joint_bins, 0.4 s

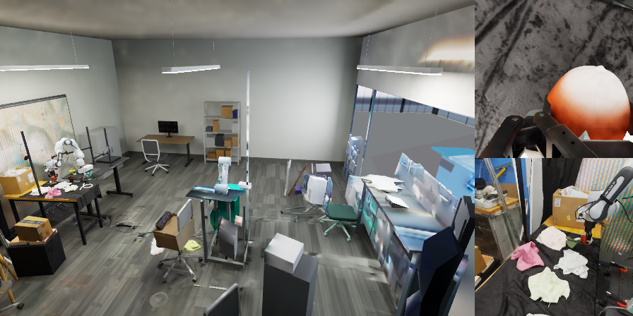R joints -23 14 0 -145 -2 159 -45, 417 -186 98, -2 -2 -100, -39 92 -1, 68. Camera 3613 3814 1968, -91 -23 -34, -24 97 0

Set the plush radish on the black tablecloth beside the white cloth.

99 156 127 142 132 143 101 80
